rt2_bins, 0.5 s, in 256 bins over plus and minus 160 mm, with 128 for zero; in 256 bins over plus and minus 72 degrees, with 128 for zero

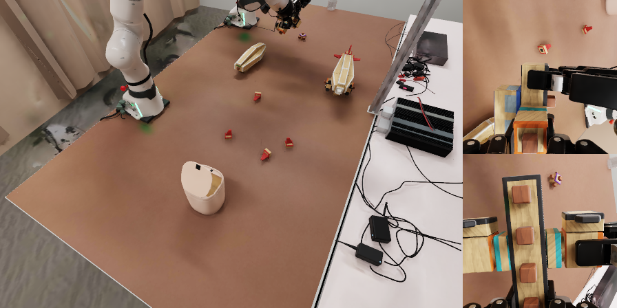R 492 82 284, 26 67 -69, 26 65 72, 32. L 461 133 319, -25 -67 -70, -17 -68 71, 32. Camera 861 -1146 848, -33 52 -78, 87 50 -3

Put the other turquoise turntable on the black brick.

0 128 128 128 128 128 128 255 128 128 128 128 127 128 128
